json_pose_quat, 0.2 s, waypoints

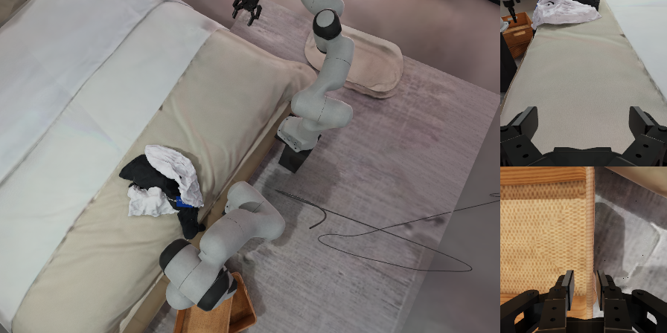R -31 -651 337, 4 -7 -100, -44 89 -8, 23. L -582 508 698, 1 -86 -51, -100 2 -4, 85. Camera 25 -327 1735, -14 21 -97, 83 55 0
{"right": {"position": [-0.031, -0.651, 0.337], "rotation": [0.013, -0.228, 0.973, -0.037], "gripper": 0.023}, "left": {"position": [-0.582, 0.508, 0.698], "rotation": [0.339, 0.602, -0.627, 0.361], "gripper": 0.085}}

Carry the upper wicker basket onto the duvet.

{"right": {"position": [-0.033, -0.651, 0.296], "rotation": [0.009, -0.228, 0.973, -0.041], "gripper": 0.063}, "left": {"position": [-0.582, 0.508, 0.699], "rotation": [0.339, 0.603, -0.626, 0.360]}}
